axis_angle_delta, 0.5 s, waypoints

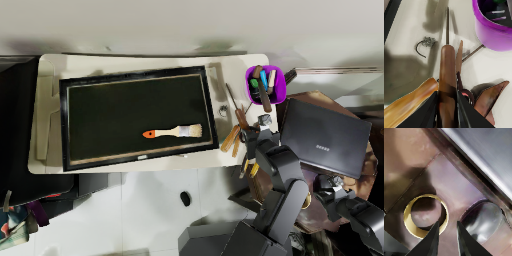R 429 -193 91, 33 8 -94, 37 -93 5, 22. L 654 51 150, 66 14 -74, 22 -98 0, 25. Camera 562 302 768, 18 -11 -98, -9 -99 10

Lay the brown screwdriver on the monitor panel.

right position: 0.1 -0.2 0.2; rotation: -0.44 -0.50 0.75 0.4; gripper: 2.2
left position: -2.5 0.5 5.9; rotation: -0.23 -0.78 -0.59 0.8; gripper: 1.7
